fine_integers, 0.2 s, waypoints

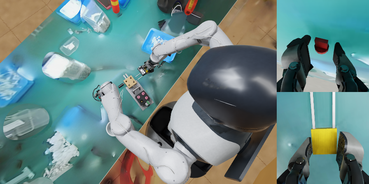R 424 -160 13, 11 41 -90, 97 -25 1, 40. L 561 236 18, 32 32 -89, -94 19 -27, 33. Camera 215 203 1179, 12 -16 -98, -77 -63 1
42357,-15971,1254,-22426,-17313,-5069,3955,56080,23621,1762,-17435,20269,398,3298

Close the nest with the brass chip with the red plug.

42064,-16060,1127,-22401,-17311,-4911,2644,56144,23623,1645,-17559,20287,373,3162
